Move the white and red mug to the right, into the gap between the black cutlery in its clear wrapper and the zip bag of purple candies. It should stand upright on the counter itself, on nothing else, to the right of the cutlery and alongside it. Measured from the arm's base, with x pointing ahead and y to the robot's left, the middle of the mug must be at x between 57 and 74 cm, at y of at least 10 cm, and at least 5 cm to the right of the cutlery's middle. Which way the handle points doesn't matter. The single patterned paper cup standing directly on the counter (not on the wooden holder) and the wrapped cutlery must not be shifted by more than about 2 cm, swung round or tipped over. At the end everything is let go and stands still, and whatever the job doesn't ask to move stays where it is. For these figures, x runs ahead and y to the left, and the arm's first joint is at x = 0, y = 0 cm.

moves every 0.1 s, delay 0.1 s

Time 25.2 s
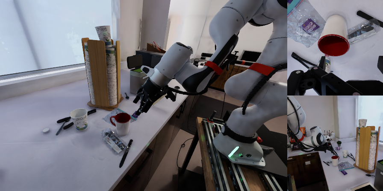C528 R496584365451587498518508402089e618466378

hold
hold
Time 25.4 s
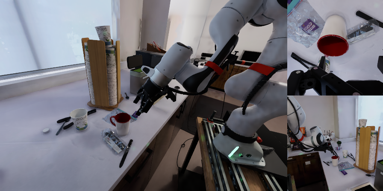C528 R496584365451587498518508402089e618466378

hold
hold
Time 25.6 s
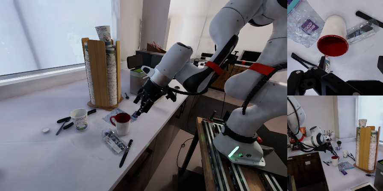C528 R496584365451587498517508402089e618466379

hold
hold
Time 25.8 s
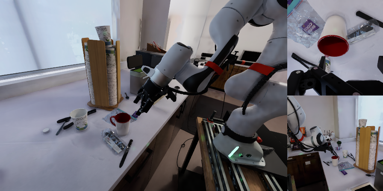C528 R496584365451587498517508402089e618466379

hold
hold
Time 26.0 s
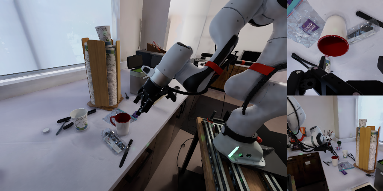C528 R496584365451587498517508402089e618466379

hold
hold
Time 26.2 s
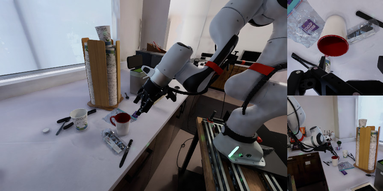C528 R496584365451587498517508402089e618466379

hold
hold
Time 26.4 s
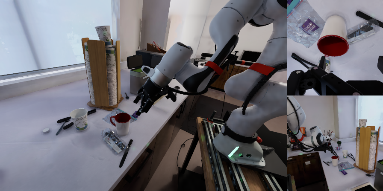C528 R496584365451587498517508402089e618466379

hold
hold
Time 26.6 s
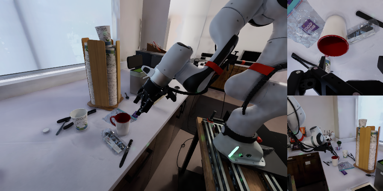C528 R496584365451587498517508402089e618466379

hold
hold
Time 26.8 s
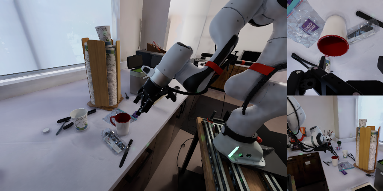C528 R496584365451587498517508402089e618466379

done
